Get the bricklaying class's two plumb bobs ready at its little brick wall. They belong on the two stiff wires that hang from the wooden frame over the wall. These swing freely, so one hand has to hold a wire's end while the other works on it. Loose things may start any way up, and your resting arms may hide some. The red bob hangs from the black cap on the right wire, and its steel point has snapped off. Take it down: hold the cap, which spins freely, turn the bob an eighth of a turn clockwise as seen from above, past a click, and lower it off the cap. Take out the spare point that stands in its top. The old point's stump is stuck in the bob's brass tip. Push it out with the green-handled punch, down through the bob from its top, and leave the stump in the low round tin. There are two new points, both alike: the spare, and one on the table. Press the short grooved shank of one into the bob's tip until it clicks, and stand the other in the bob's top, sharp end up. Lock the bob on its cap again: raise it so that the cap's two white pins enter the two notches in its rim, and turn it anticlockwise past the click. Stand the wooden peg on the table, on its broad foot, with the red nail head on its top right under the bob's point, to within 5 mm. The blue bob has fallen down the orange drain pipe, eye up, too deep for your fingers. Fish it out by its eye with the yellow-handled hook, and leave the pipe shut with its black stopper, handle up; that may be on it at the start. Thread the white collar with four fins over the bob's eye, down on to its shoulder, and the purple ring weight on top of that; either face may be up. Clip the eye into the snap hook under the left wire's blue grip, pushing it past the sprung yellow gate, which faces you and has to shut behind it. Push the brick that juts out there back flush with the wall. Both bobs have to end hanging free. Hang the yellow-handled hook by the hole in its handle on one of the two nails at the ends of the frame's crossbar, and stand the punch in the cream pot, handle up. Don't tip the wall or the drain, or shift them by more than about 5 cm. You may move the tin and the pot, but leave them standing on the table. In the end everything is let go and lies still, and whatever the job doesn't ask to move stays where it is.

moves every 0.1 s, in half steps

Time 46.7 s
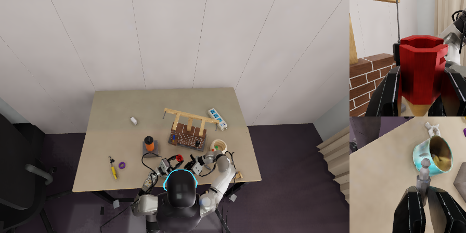C555 R514776344423561482441444558012e562722325 L508743347583474549552505414034e451774289

R491484509470534517490
R491484509470534517490e520512486
R491484513470534517490e522512485
R488480517470534517490
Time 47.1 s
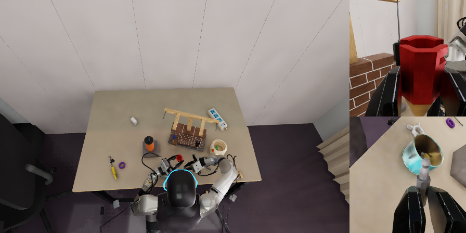C555 R514775344416552487459452578012e564723323 L508743347583474549552505414034e451774289

R483478519470532517490
R488484517469534515490
R491486518469534515490
R493486517469534515490e517506485
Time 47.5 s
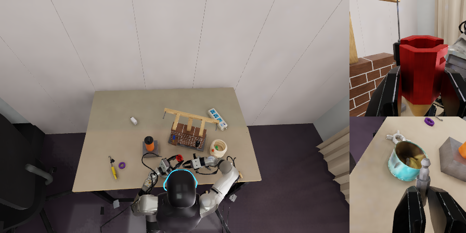C555 R512772347411544494476463590012e565723322 L508743347583474549552505414034e450774289

R492486520469532515490e515508486
R488484521470532517490
R485478516477522513490
R491478509486514509490
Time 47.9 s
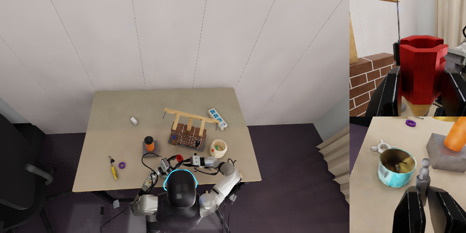C555 R511770350407538504496479598012e568723320 L508743347583474549552505414034e450774289

R493478503494506505490
R492478502495504504490
R494480501495504504490
R494480501495504504490
